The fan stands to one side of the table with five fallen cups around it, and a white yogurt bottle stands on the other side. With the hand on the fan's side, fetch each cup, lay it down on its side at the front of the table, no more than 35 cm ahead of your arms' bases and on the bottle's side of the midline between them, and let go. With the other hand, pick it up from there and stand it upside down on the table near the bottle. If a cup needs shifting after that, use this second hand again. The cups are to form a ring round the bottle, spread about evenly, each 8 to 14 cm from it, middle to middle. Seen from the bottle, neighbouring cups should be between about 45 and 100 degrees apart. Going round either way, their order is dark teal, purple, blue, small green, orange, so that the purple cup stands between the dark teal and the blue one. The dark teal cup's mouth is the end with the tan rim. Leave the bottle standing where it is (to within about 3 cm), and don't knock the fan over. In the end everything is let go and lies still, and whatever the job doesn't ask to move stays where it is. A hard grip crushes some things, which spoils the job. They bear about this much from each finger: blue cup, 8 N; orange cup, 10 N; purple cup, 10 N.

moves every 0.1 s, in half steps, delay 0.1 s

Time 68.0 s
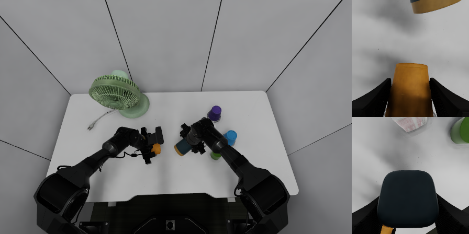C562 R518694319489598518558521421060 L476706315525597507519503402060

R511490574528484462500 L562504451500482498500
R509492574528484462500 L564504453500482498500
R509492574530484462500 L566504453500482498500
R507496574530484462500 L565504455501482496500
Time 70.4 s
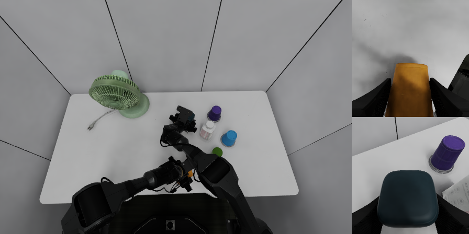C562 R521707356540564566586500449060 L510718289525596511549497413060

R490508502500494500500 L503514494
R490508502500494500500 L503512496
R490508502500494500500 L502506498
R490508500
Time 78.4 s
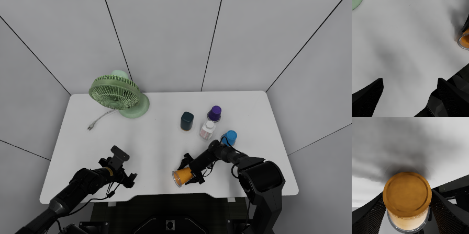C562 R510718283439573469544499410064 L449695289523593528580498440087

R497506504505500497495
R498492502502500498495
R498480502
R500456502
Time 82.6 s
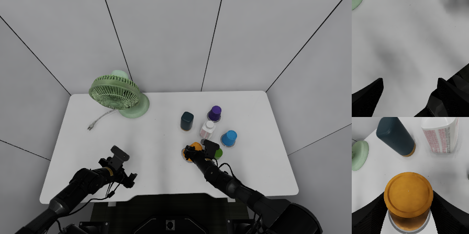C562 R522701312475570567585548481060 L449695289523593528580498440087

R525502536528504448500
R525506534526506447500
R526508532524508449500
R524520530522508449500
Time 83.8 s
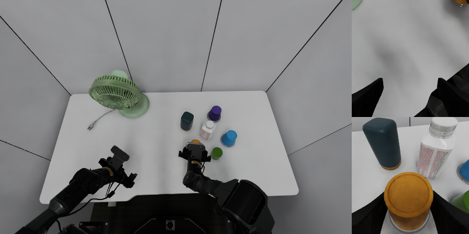C562 R527710321510558581599503485060 L449695289523593528580498440087

R511512508505502493500
R511512508505502493500
R509506507507504493500
R511500508507504493500
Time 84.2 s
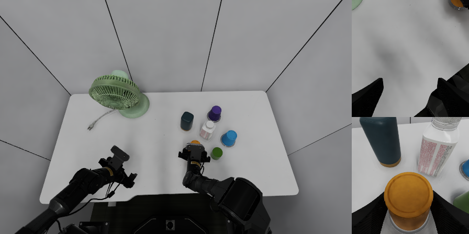C562 R527713320511558581599502485060 L449695289523593528580498440087

R509494507507502495500
R509494505507502495500
R509494505507502495500
R509494505505502495500
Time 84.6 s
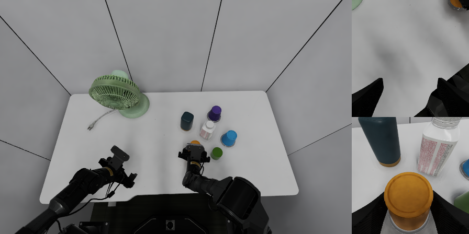C562 R527714321511557581599502485060 L449695289523593528580498440087

R509496505505502495500
R506498503
R504500501
hold
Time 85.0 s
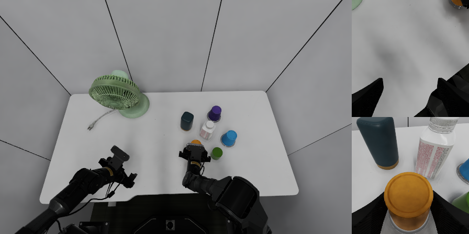C562 R528713321513555582599501484060 L449695289523593528580498440087

hold
hold
R500500500498500500520
R500500500498500500520
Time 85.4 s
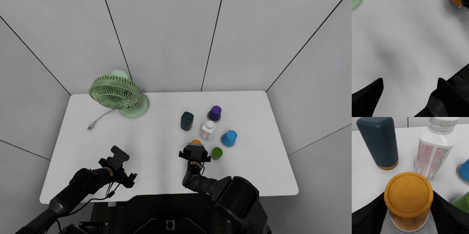C562 R528713322513555583599500484065 L449695289523593528580498440087

R500500500500500500510
hold
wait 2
R498490488500500500510
R496478475500500500510
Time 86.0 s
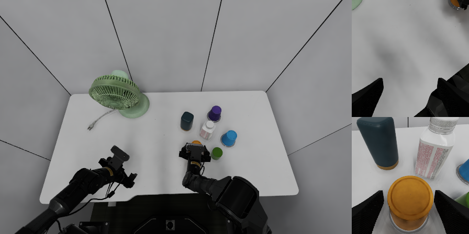C562 R528713321513555583599500484082 L449695289523593528580498440087

R494462461500500500505
R495452451
R499442451506500499500
R503436456510500498500
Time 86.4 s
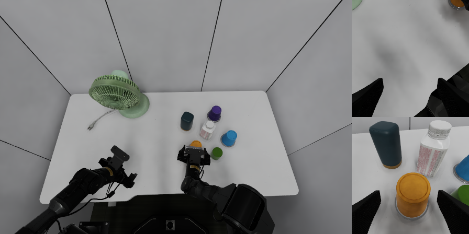C562 R526707316512554583599501485089 L449695289523593528580498440087

R506430473517500496500
R508426487521502495500
R509424505523502493500
R511424518526502492500
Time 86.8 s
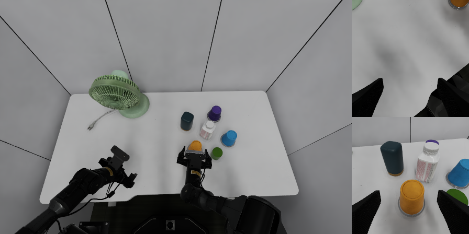C562 R525696312512546588599501486089 L449695289523593528580498440087

R512426528527502492500
R509424538529502494500
R504444529521500497500
R506466517512502498500
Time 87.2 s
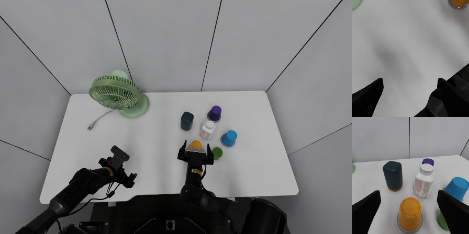C562 R526685316514534593599500485089 L449695289523593528580498440087

R505482509506500499500
R503488507
R503490505
R503490505
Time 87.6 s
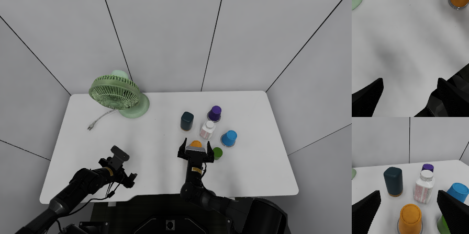C562 R526683317514531594599499486089 L449695289523593528580498440087

R503492505
R504494503
R502496502
hold
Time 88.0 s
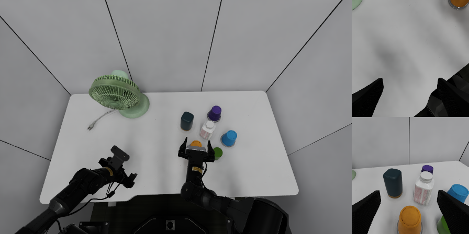C562 R527682317514530594599500485089 L449695289523593528580498440087

hold
hold
hold
hold
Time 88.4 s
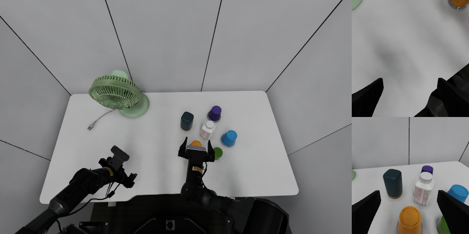C562 R527682318514530594599500485089 L449695289523593528580498440087

hold
hold
hold
hold
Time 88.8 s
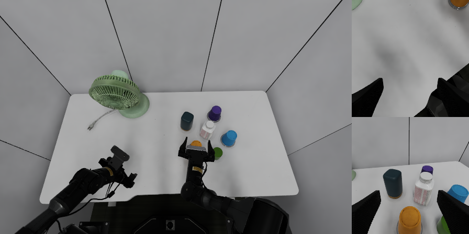C562 R527682318514530594599500485089 L449695289523593528580498440087

hold
hold
hold
hold
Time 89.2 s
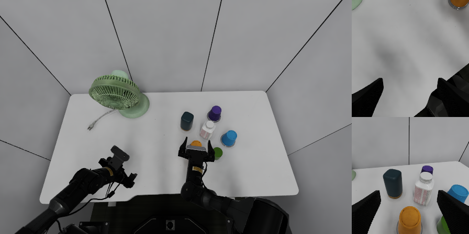C562 R527682318514530594599500485089 L449695289523593528580498440087

done
